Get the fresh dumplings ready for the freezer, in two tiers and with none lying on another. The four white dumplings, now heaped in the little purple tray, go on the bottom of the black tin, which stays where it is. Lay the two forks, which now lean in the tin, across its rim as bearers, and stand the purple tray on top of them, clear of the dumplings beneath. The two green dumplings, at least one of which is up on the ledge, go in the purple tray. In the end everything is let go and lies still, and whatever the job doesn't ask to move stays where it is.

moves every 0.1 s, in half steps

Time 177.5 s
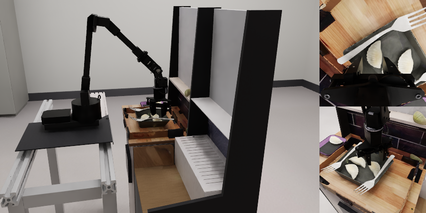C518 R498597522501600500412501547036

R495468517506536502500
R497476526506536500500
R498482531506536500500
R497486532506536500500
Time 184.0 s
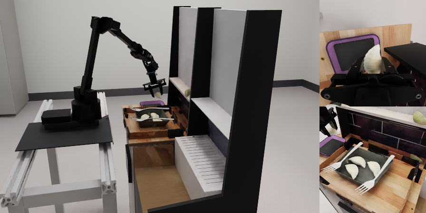C518 R497593573526597503596474510031

R495490505
R495496505
R495496505
R495496505
R495496505
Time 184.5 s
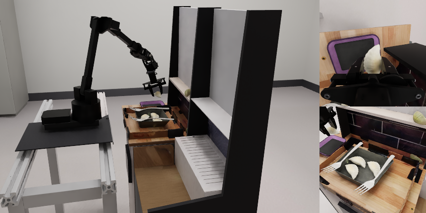C518 R497593574526597503596474510031

R497496503
hold
hold
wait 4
R498502470499504504490
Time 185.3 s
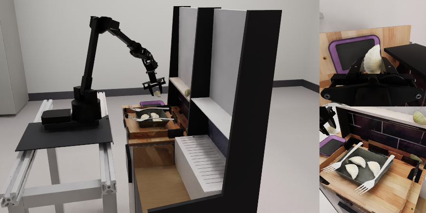C518 R496592574526597504596474511031

R493504440498508508490
R494502447498508506490
R496504439498512506490
R490502431500512508490
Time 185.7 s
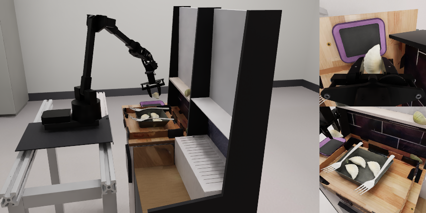C518 R494591566522598502597478508031

R490502429500512508490
R490500429500514508490
R486500428499514510490
R488502430500514508490
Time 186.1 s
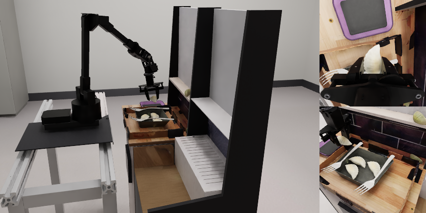C518 R492591550515599500599485499031

R488502430500514508490
R485500425499514510490
R486502430499514510490
R482502429499514512490
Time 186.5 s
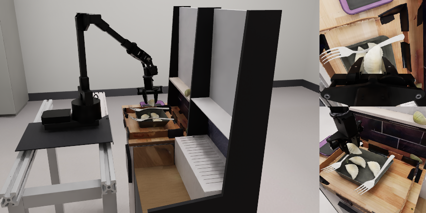C518 R491591539510599500599490493031

R479502432501514513490
R481502439499514510490
R487504457500510508490
R493516473500506506490
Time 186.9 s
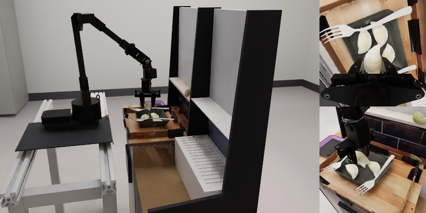C518 R488591527503600499599497486031

R495526480499506504490
R494530484
R493528486
R495524486499504502490
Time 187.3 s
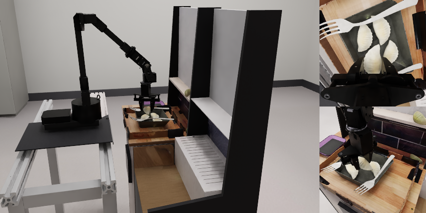C518 R487594525502600499599498484031

R495522488
R497520489
R497520489501504504490
R495520488
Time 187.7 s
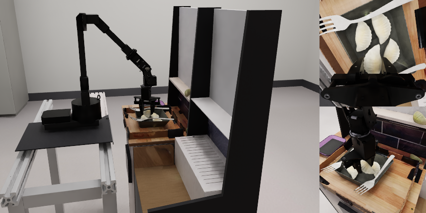C518 R487597524501600500599499483031

R496514493
R495510495
R497508495
R497506497
R495508496
